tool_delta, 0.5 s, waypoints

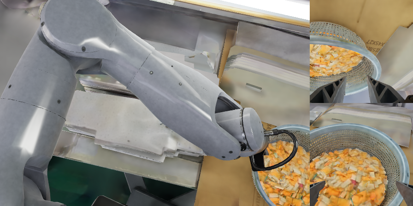R 434 669 -23, 1 58 81, 100 1 -2, 82. L 280 654 140, 57 82 9, -6 -6 100, 24. Camera 824, 0 94 35, 100 0 0

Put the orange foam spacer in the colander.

L516525461499493509502
